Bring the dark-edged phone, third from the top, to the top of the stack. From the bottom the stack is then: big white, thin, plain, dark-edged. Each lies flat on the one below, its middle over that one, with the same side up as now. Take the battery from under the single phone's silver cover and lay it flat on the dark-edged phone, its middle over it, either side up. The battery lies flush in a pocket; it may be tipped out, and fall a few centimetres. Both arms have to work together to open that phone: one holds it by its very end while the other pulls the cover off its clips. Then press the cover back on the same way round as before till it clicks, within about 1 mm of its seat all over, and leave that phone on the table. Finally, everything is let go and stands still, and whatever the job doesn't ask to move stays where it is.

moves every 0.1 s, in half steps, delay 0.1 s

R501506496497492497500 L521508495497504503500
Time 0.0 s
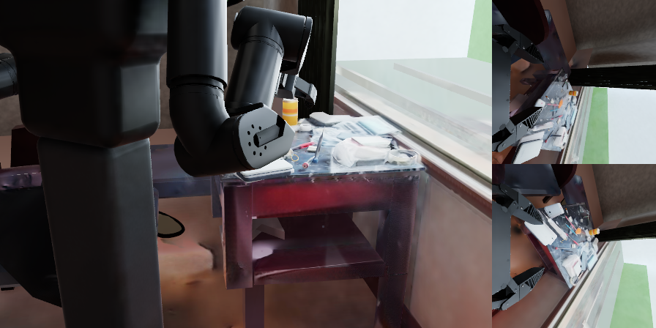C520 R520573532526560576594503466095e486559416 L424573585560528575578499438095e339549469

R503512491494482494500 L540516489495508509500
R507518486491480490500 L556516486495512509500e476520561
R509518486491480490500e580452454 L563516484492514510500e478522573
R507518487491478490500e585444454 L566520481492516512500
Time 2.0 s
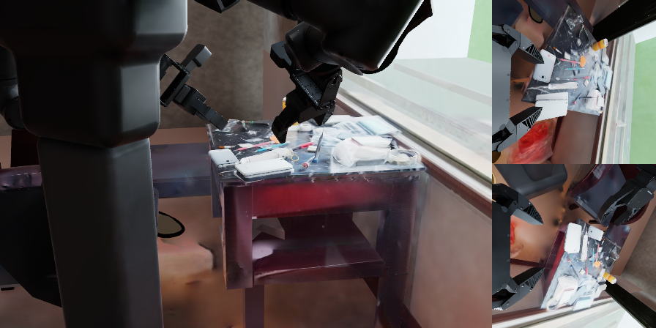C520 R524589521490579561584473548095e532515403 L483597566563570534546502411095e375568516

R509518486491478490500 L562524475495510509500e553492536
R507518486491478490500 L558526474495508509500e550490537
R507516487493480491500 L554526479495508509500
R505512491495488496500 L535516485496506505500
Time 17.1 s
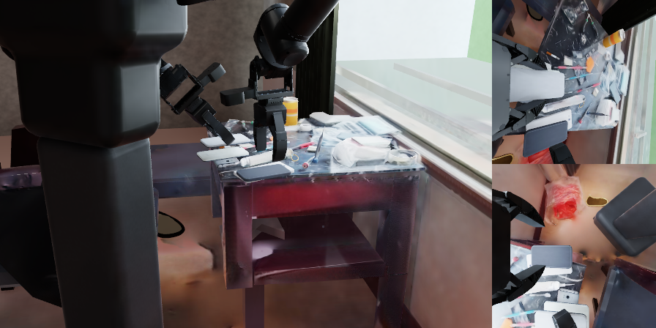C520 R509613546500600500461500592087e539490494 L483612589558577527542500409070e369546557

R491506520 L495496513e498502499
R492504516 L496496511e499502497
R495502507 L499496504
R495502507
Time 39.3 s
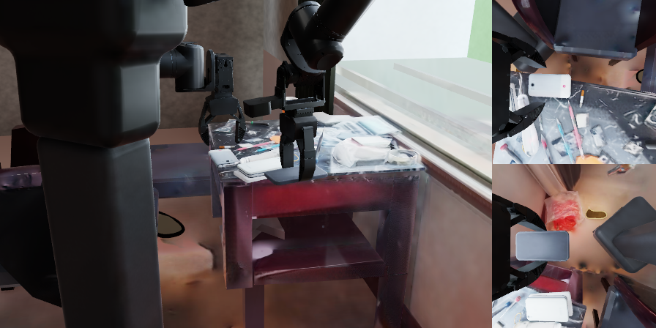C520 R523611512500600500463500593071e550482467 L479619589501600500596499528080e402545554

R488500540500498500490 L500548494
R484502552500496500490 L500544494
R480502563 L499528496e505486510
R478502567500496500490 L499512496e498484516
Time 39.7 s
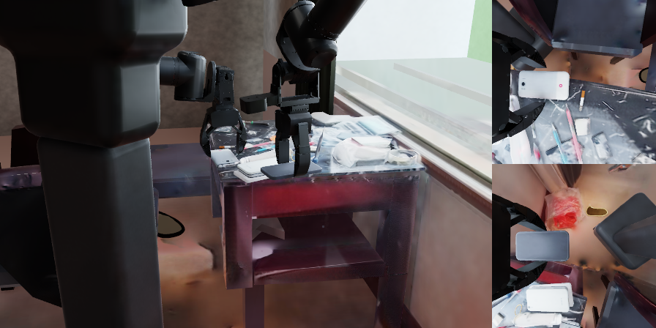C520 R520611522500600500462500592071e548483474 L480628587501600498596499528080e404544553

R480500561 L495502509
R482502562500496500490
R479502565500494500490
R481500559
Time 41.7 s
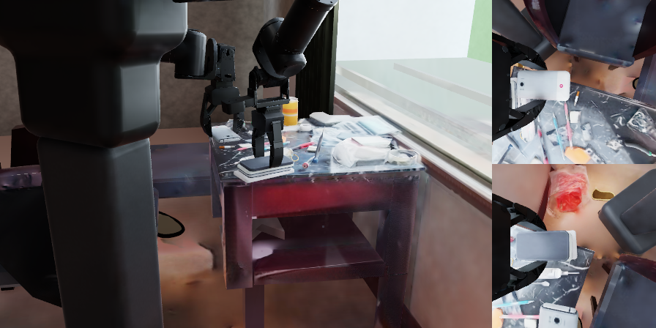C520 R509622560500600501455499589072e530499503 L478609593500600501592499540072e399533564

R498502499500498500511 L496484501498492499490
R499502497498500499505 L499494497e498482512
R501480498 L498502495e499478515
R500456500 L496502501
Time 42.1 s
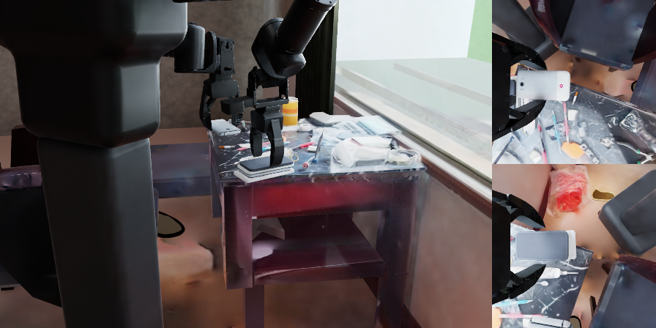C520 R508621560500600499454500589084e531498502 L478606593501600501590499543072e398531566

R497444508506508513500e530474468 L496504499
R489446513511518523500e541484457 L497504497
R488462510510522527500 L496504499e501472515
R480474514511520529500 Le503470516
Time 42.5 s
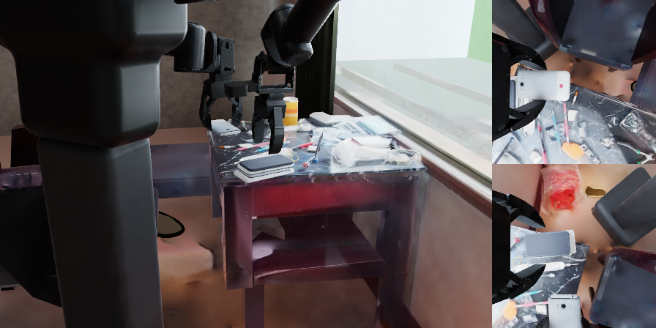C520 R506611562487599505464490593084e536495496 L478607592501600499590499544072e398530567

R485486512510522531500 L495496507
R487490508509524529500
R488492510509524529500 L499504496
R483492511509522529500
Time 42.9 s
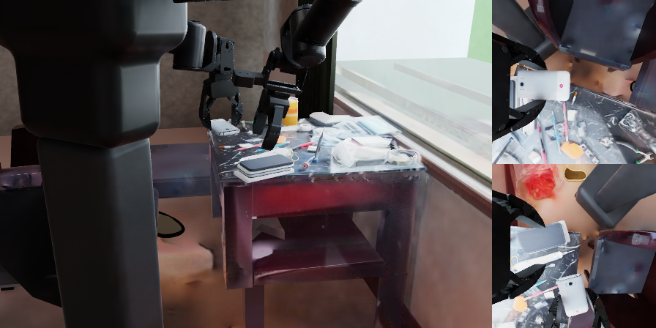C520 R502608564467593516483477596084e541498489 L478607593500600500590500543072e398527568

R488496510509522529500
R486496510511522529500 Le502484507
R488498509511524529500 Le502486507
R487498508508522531500
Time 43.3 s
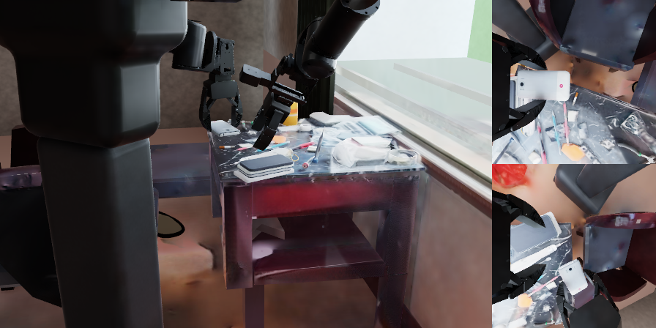C520 R499607566452582530505469595084e544504483 L478607593500600500590500543072e398526569

R488498510509522529500
R490498511509524529500
R488496509509522529500
R488498509509522529500
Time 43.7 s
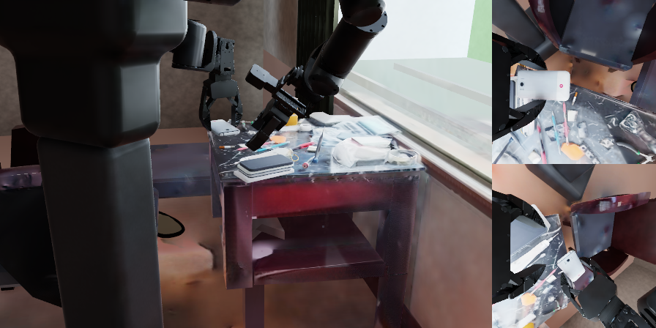C520 R496606569441568544527466590084e545511478 L478607593500600500590500543072e398525569

R488498509509522529500
R488498509509522529500
R488498509509524529500
R488498509509524529500
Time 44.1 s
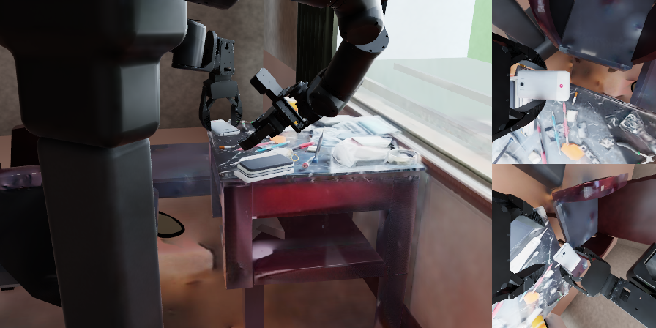C520 R493604571437551559549468581084e543519475 L478607593500600500590500543072e398525569

R489500507508522531500
R488500509511522529500
R486500510509522529500
R485498507509522529500
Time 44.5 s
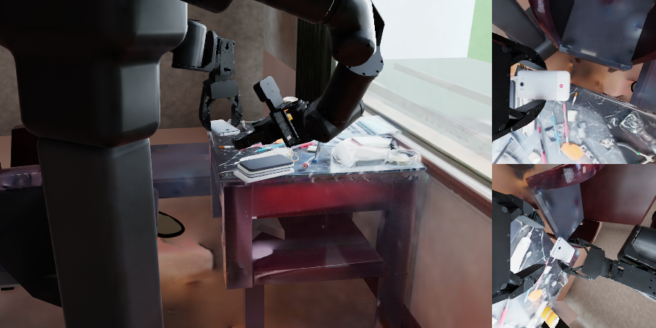C520 R490603573439532572568475569084e540528472 L478607593500600500590500543072e398525569

R486498510509522529500
R487500508508522531500
R492502504507512517500
R493504502503510514500
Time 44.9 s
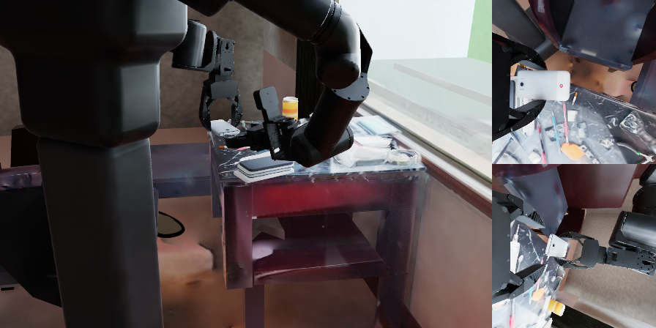C520 R487603575444517581580485558084e534537471 L478607593500600500590500543072e398525569

R496494511506516519500
R487498506506514519500
R490500505507514517500
R493498508508516520500
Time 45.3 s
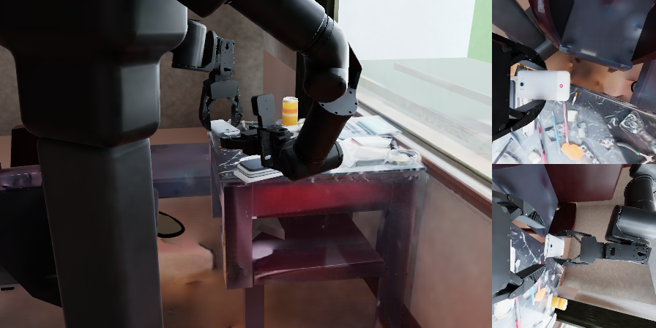C520 R486602577452506588587494548084e529543470 L478607593500600500590500543072e398525569

R490500505506514519500
R496502501503506510500
hold
R503498503
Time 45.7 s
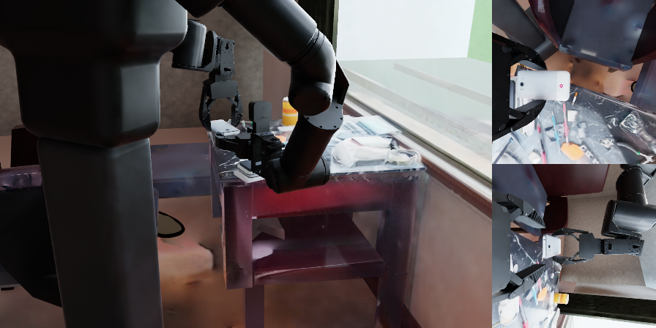C520 R485602577457500590590500543084e524548470 L478607593500600500590500543072e398525569

hold
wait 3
R497500509
R494500517
R492500516
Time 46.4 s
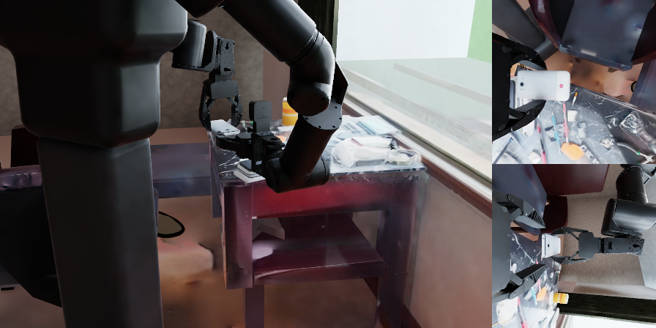C520 R484602579457500590590500543084e523548471 L478607593500600500590500543072e398525569

R495500513
R497500514
R497500514
R495500513
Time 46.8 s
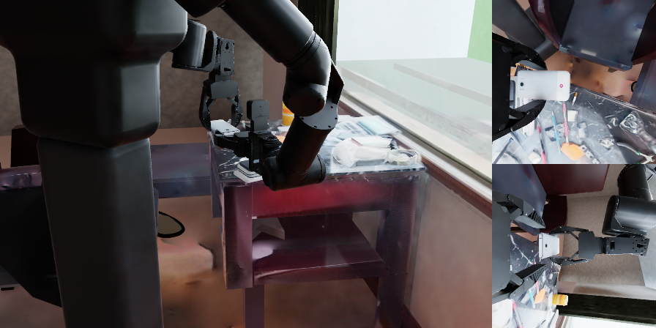C520 R483602582457500590590500543084e522549473 L478607593500600500590500543072e398525569

R497502509
R497500508
R500500506
R499500504
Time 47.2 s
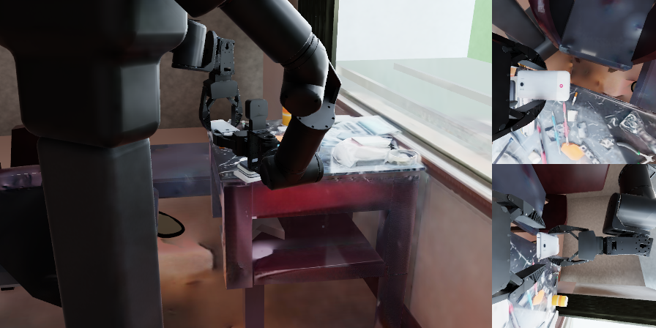C520 R482602583457500590590500543084e521549474 L478607593500600500590500543072e398525569

hold
R502502501498500499470
R502502501498500499470
R502500501500500500476
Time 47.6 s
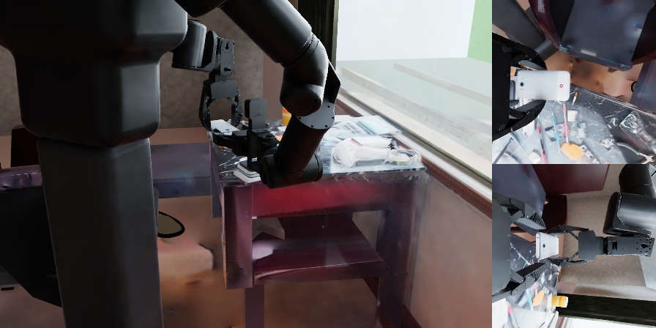C520 R482602583456500590590500544067e521549474 L478607593500600501590499544072e398525569

R502502501500500500488
R502502501500502500488
R502500501500502500488
hold
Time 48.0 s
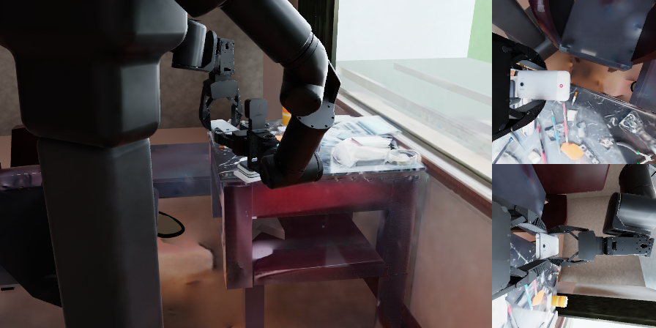C520 R482602583457500590590500543067e521549474 L478607593500600501590499543072e398525569

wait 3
L501494498
L501486498
L501478498
R504502499 L503474499
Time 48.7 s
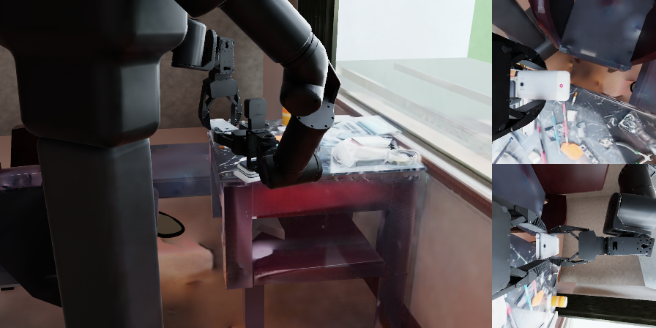C520 R482601583457499590590500543067e521549474 L477605593500600501590500544071e398524570

R503504499 L503468499
L500466500
R494496498 L502478505
R494494500 L502492505
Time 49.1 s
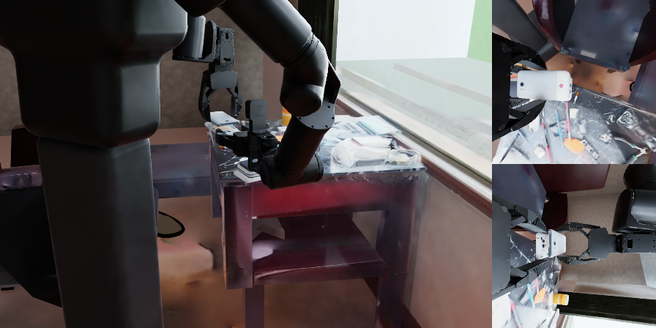C520 R483602583458500591591500542067e521549474 L478599593500600500590500543071e397522571

R503496491501498496490
R514500484503500492490
R533504474505504485490
R538504465507506481490
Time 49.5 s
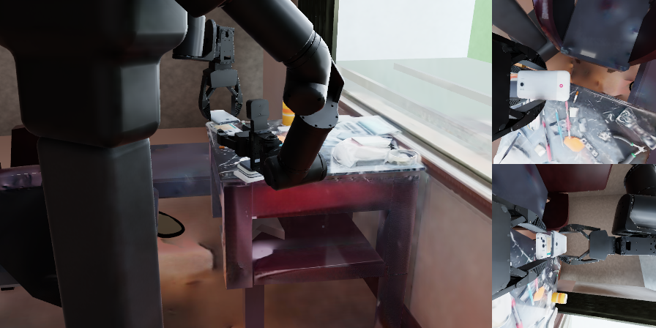C520 R485602580458500591591493542067e523548472 L478599593500600500590500543071e397522571

R549506458507506479490
R550504454508506477490
R555508454509508476490
R553506453509508476490
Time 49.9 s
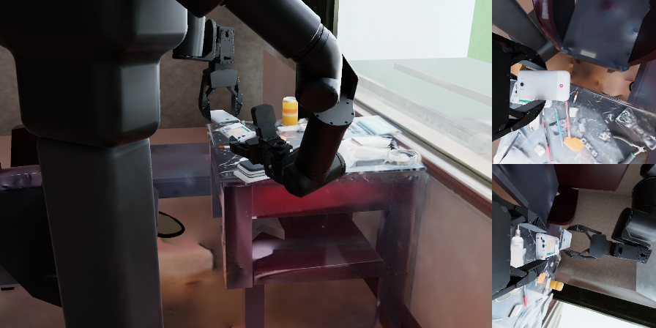C520 R496603571463501593590476536067e528545467 L478599593500600500590500543071e397522571

R551508452508508477490
R553508453508506477490
R553508453509506476490
R556506456509508476490
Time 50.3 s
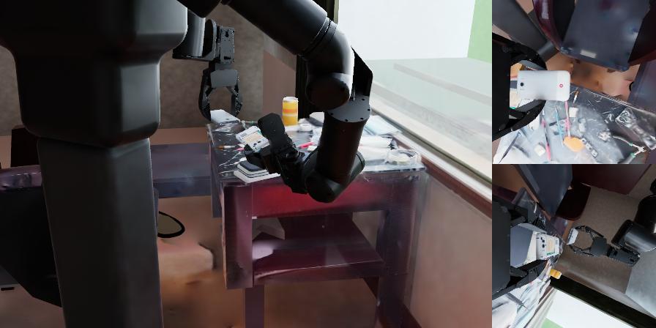C520 R506604561468501595586458529067e532543462 L478599593500600500590500543071e397522571

R535504474503506486490
R529504478502506488490
R528500474507504487490
R529502478504504489490
